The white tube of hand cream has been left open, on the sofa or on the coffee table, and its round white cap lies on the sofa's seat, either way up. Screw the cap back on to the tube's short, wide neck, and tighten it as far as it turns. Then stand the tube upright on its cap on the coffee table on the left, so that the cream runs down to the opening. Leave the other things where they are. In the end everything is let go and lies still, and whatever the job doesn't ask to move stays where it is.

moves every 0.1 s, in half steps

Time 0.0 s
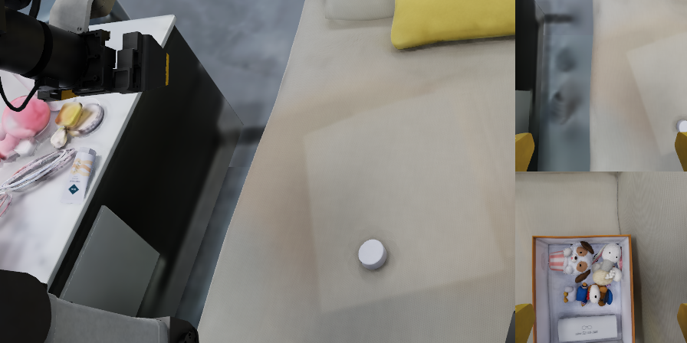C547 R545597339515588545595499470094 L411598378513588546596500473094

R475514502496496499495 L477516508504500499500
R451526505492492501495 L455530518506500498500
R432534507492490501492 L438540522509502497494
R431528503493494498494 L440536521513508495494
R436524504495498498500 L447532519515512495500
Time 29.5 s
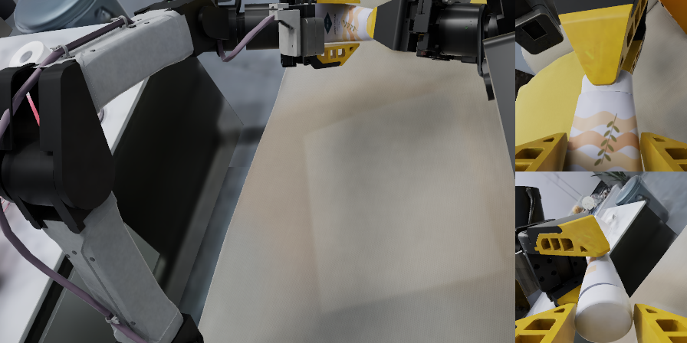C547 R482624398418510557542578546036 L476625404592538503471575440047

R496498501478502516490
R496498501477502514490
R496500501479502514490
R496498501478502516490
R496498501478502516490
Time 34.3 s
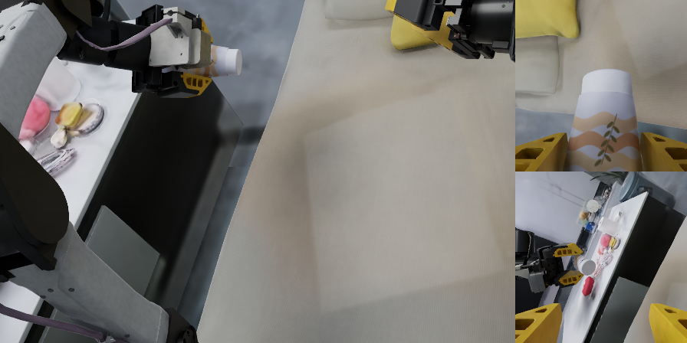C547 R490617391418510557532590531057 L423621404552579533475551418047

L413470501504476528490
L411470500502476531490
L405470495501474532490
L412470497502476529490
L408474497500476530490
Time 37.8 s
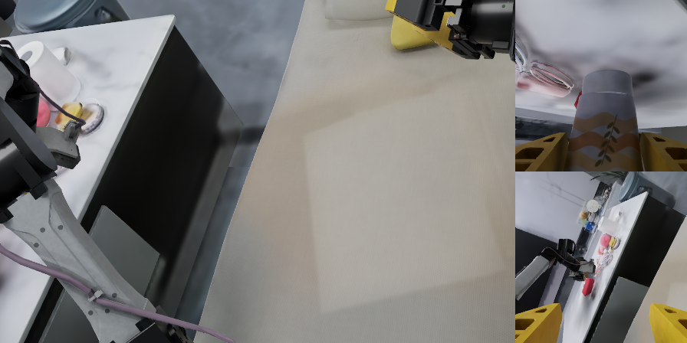C547 R490617391418510557532590531057 L318647401435574483533507406047

L463552475485496505490
L477554476484498503490
L482554474484498503490
L482552474484498503490
L482544472484498503490
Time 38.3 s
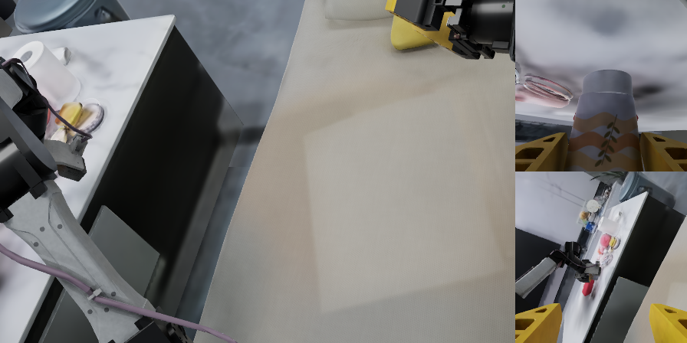C547 R490617391418510557532590531057 L316655402434574483532506406047

L482538472486498503490
L484534472486496503490
L484534474486496503490
L485536476486496503490
L484536474486496503490
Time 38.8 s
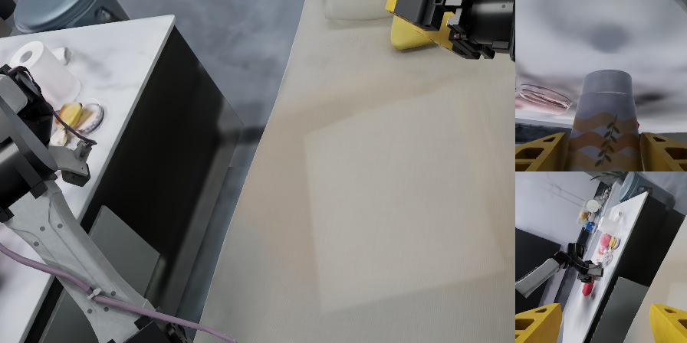C547 R490617391418510557532590531057 L315658402435573482532506405047

L484530474486496503490
L486522473487496505490
L486518473489496504490
L486516473489496504490
L487514475489496504490
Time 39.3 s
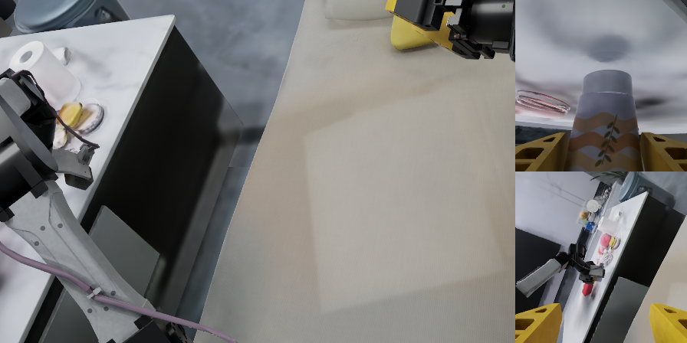C547 R490617391418510557532590531057 L315660401435573481532505405047

L485512476489496504490
L488512479491498503490
L493510486492500501490
L497506492
hold
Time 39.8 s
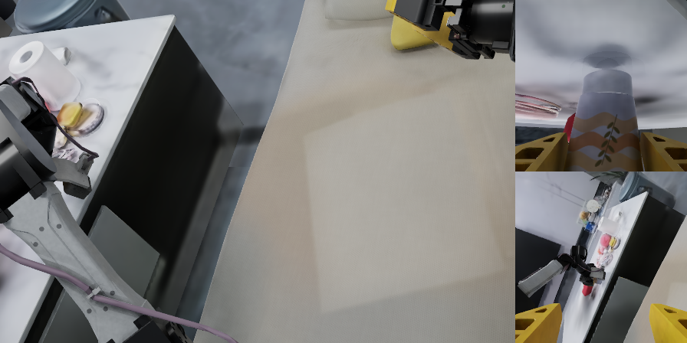C547 R490617391418510557532590531057 L313662398434572478533501406047

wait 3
L501504502
L501508502
L501512502
L501516502
L502518499
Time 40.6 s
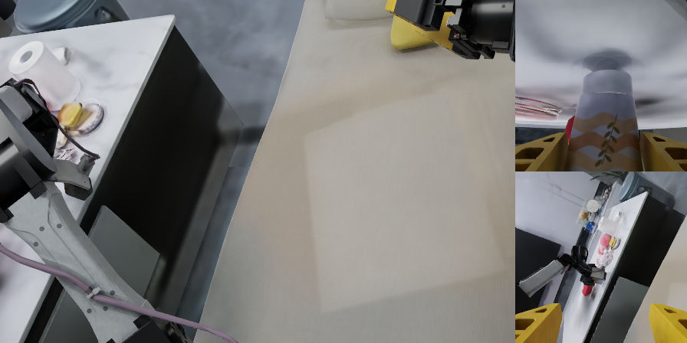C547 R490617391418510557532590531057 L313663398434571478533501406047

L502518499
L502518499
L501518502
L502518499
L502518499
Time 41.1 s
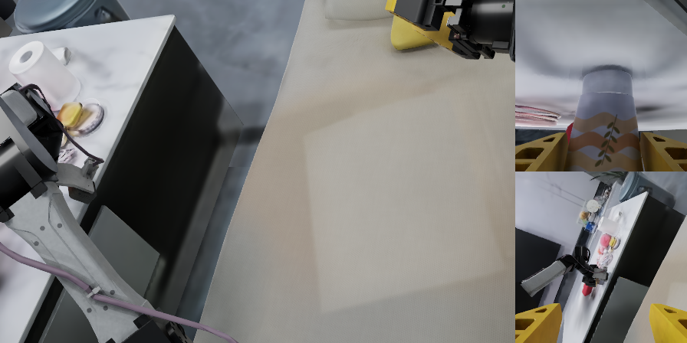C547 R490617391418510557532590531057 L313666398433571477533501406047

L502518499
L500500500500500500490
hold
hold
hold
L500500500500500500534
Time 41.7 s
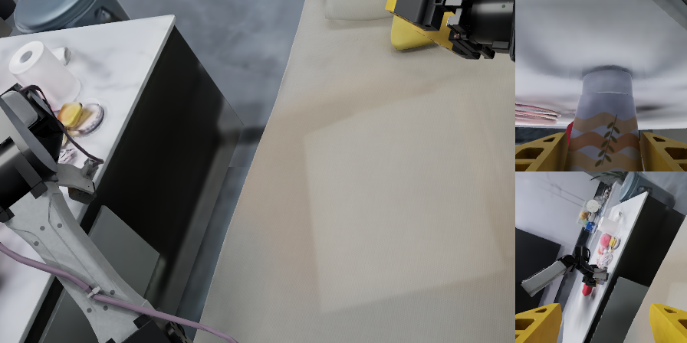C547 R490617391418510557532590531057 L312666398433571477533501406050

L500500500500500500534
L500500500500500500527
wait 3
L510490505
L520478508
L535460515
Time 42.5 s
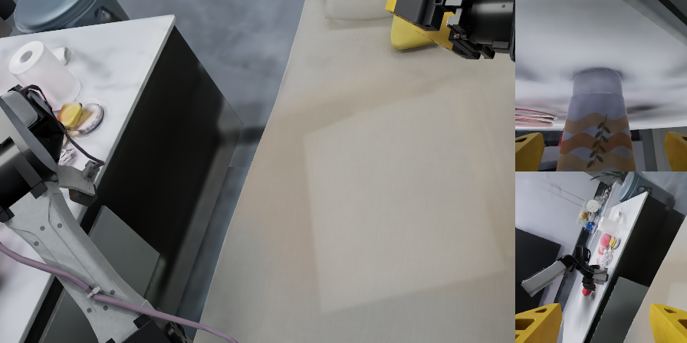C547 R490617391418510557532590531057 L314666396434571475533497406080

L543442525508498504500
L555426542513500506500
L560416551518500509500
L557412548520498510500
L552410545521496512500
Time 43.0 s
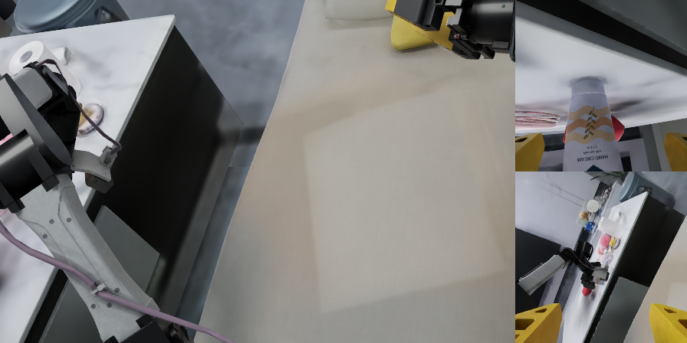C547 R490617391418510557532590531057 L325661399436571471532490406080

L530420538523496511500
L513432531523496511500
L505444520520496510500
L502448516518498509500
L502448516518498509500
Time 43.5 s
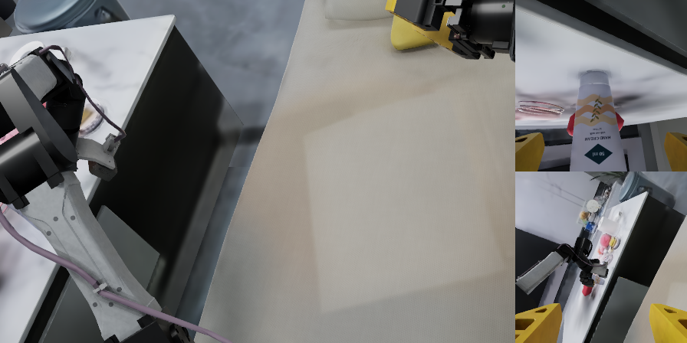C547 R490617391418510557532590531057 L328658401435571473533494406080

L503450514515498507500
L502456512513498506500
L502472512510500505500
L503490508
L503500503
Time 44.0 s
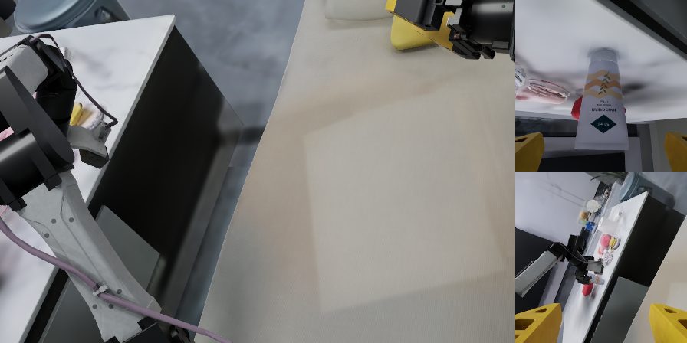C547 R490617391418510557532590531057 L328651403433570477534502406080

L502504499
L500504500
L500504500
L502504499
L502504499
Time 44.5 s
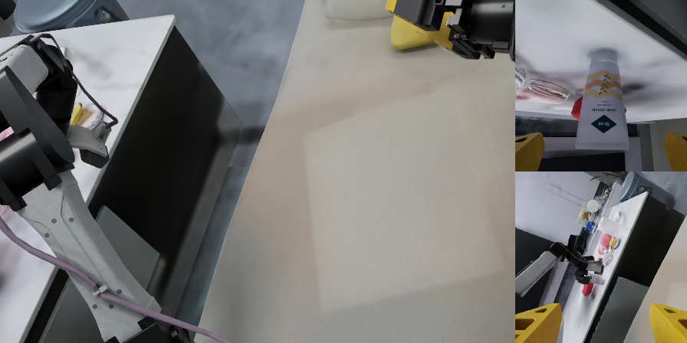C547 R490617391418510557532590531057 L328651403433570477534502406080

L500504500
L500504500
L499504498
L500504500
L499504498
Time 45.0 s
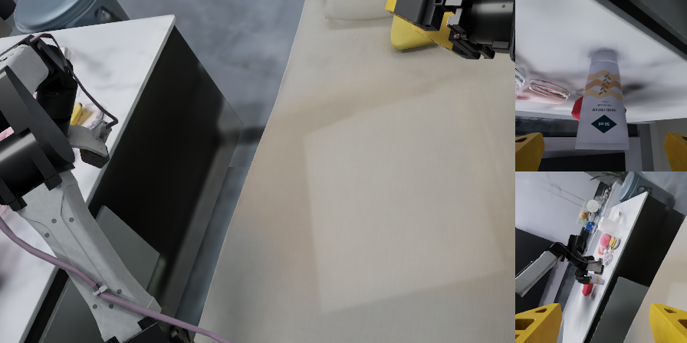C547 R490617391418510557532590531057 L328651403433570477534502406080

L499504498
L499504498
L499504498
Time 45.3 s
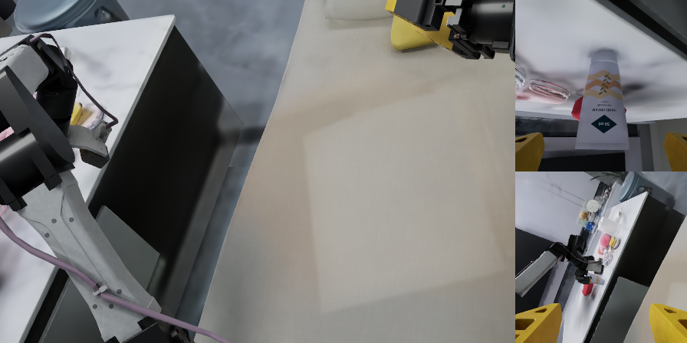C547 R490617391418510557532590531057 L328651403433570477534502406080

L499504498
L500504500
done
